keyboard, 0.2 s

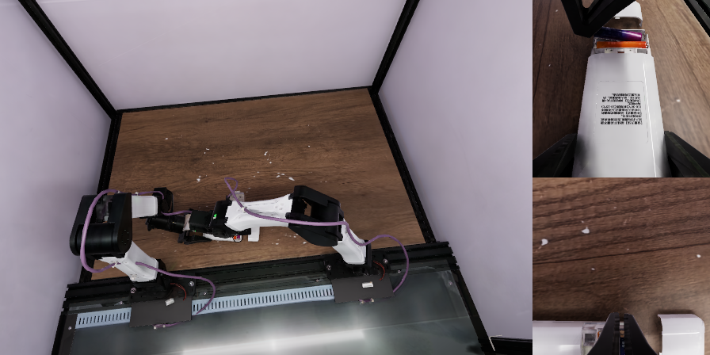R -113 887 308, 7 92 39, 100 -7 -2, 4. L -216 907 286, 83 56 -5, -7 0 -100, 53. Camera 921, -2 88 48, 100 2 0

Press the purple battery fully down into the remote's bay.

R> x1 L> d1 x41
